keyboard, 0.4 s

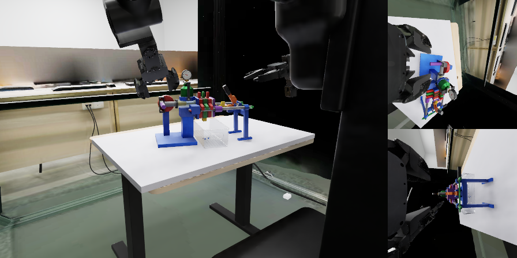R 212 78 1028, -94 27 -20, 21 0 -98, 82. L -119 112 872, 2 66 75, 94 -26 20, 68. Camera 313, 0 26 96, 100 0 0

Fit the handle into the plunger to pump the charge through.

R> x1 L> r8 s9 z14
